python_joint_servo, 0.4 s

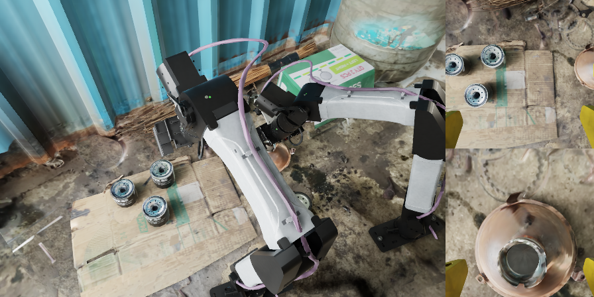R joints 42 109 87 -48 12 28, 349 33 106, 39 7 -92, 20 -98 1, 94. L joints 14 76 99 -83 6 10, 272 279 311, 49 1 -87, 3 -100 0, 94. Camera -149 360 842, 56 -20 -81, -34 -94 0
right.servo_j([0.728, 1.898, 1.515, -0.832, 0.210, 0.487])
right.gripper.move(0.094)
left.servo_j([0.236, 1.332, 1.722, -1.456, 0.105, 0.177])
left.gripper.move(0.094)

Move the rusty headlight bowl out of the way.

right.servo_j([0.730, 1.918, 1.431, -0.736, 0.208, 0.490])
right.gripper.move(0.053)
